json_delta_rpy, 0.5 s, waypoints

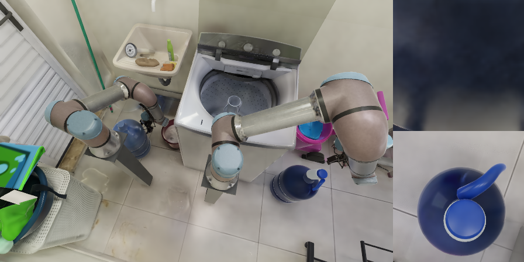R 275 -926 743, 0 0 -100, -34 94 0, 87. L 406 443 203, -43 41 -80, 54 83 14, 88. Camera -240 -242 1788, 43 11 -89, 26 -97 0

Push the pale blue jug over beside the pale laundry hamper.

{"right": {"position": {"x": 0.0, "y": -0.1, "z": 0.1}}, "left": {"position": {"x": -34.5, "y": 21.3, "z": 7.0}, "rotation": {"roll": -0.5, "pitch": 0.6, "yaw": 0.0}}}
